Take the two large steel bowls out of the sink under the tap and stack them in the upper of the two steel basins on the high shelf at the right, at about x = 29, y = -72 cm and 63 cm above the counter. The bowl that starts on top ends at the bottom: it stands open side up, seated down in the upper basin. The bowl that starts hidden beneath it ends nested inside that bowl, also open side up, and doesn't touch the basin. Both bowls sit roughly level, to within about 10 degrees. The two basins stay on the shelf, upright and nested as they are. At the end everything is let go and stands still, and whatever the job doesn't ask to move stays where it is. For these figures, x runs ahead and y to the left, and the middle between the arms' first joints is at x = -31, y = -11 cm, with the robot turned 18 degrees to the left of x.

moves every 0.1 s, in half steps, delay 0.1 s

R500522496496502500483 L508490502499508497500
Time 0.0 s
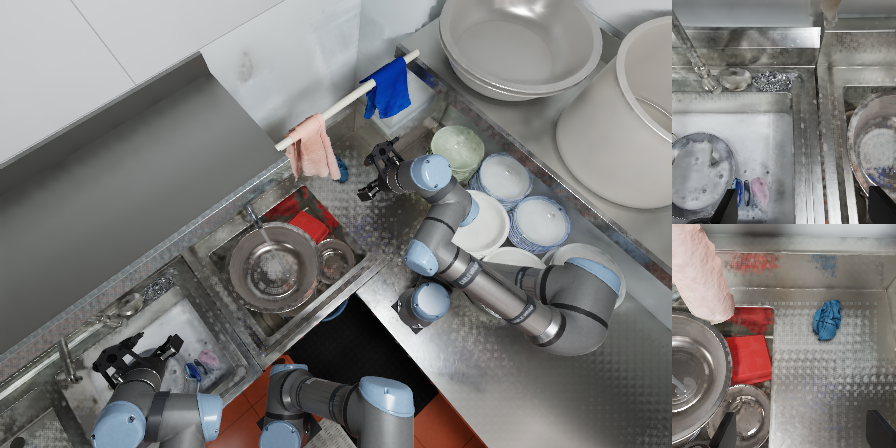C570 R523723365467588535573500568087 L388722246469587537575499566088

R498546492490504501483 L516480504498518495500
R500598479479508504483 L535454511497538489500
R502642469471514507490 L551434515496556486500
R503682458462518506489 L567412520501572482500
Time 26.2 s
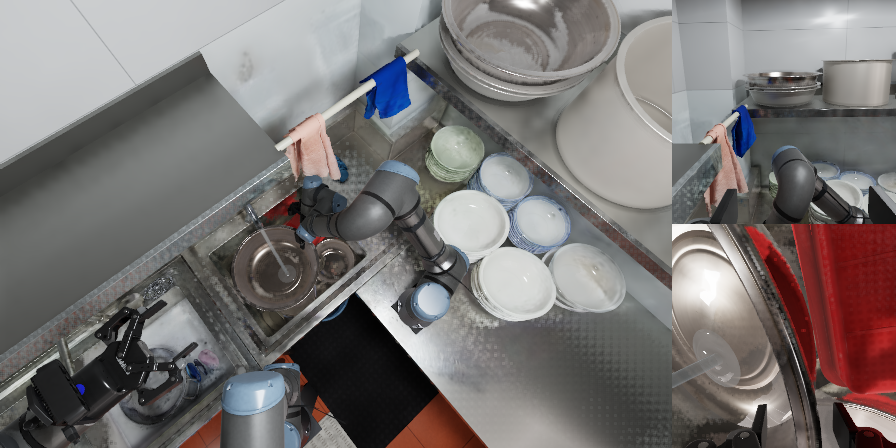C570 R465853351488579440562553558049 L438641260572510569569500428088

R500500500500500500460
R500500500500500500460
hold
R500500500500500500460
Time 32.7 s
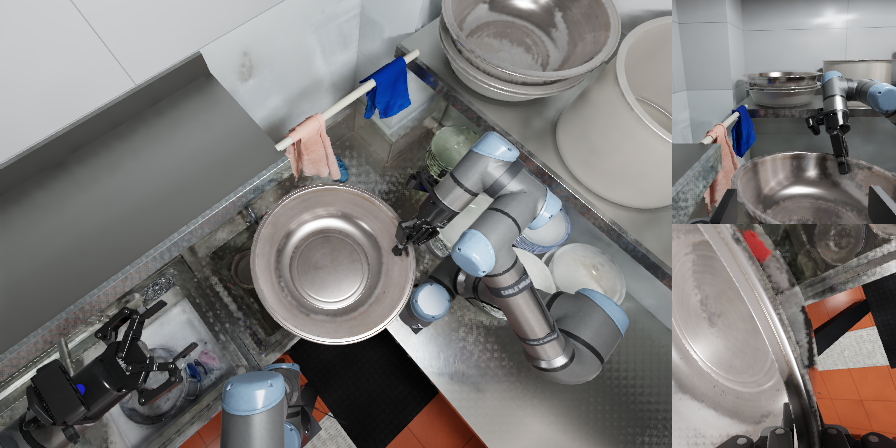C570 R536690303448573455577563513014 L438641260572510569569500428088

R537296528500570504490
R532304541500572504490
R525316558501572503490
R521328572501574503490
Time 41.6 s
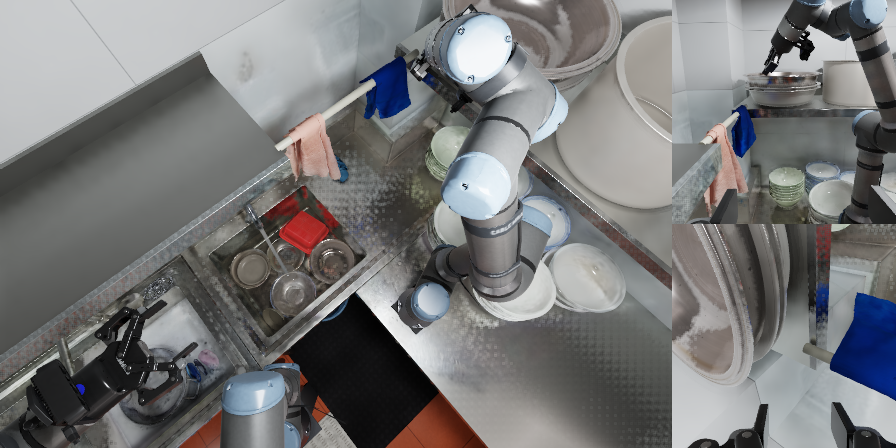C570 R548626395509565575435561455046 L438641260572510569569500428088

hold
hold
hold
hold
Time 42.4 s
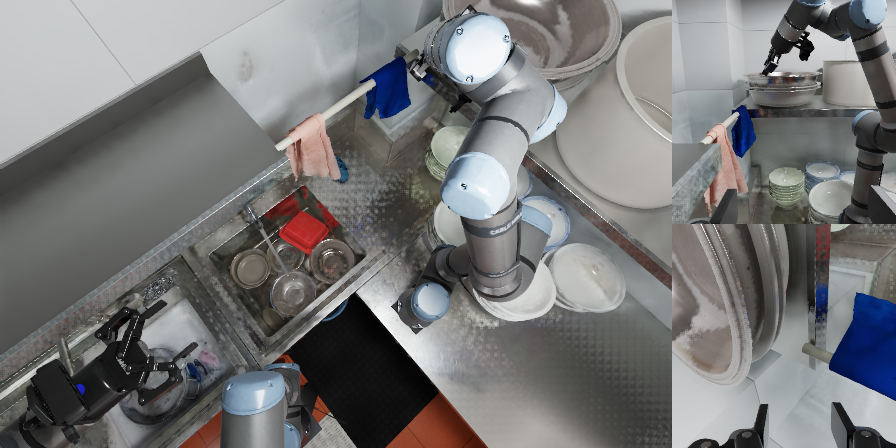C570 R548627395509565575436562455046 L438641260572510569569500428088

hold
hold
hold
hold
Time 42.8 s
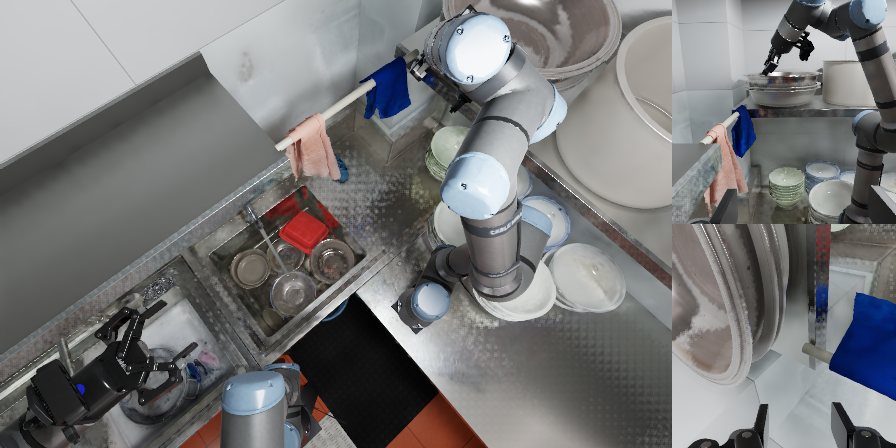C570 R548627395509565575436562455046 L438641260572510569569500428088

done
